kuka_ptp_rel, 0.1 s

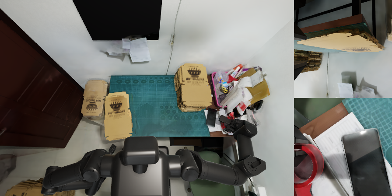R joints 50 -74 -31 -77 1 6 64, 237 -681 62, 2 -1 -100, 87 -49 2, 13. L joints 46 69 -56 -123 130 -46 -63, 100 237 68, 91 -39 -13, 13 -4 99, 40. Camera 65 -36 1237, 36 1 -93, 0 -100 -1

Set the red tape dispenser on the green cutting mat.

R: PTP_REL {A1 2.07, A2 2.85, A3 -4.25, A4 -2.77, A5 2.83, A6 0.36, A7 1.97}
R: GRIP(0.0)
L: GRIP(40.0)
